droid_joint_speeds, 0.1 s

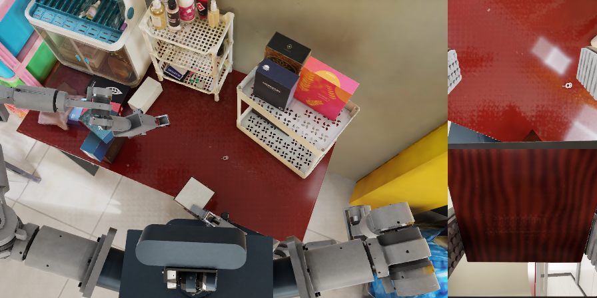R joints -86 96 7 -63 54 -48 52, 165 60 89, 49 87 -7, -4 -6 -100, 65. L joints 11 54 -9 -112 119 -63 66, 416 198 220, 34 -24 -91, 24 -91 33, 81. Camera -40 -48 1334, 33 1 -94, 4 -100 0

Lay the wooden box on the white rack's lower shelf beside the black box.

[-0.04, -0.09, -0.19, -0.21, 0.55, -0.45, -0.49, 0.69, 0.00, 0.00, 0.00, 0.00, 0.00, 0.00, 0.00, 0.00]
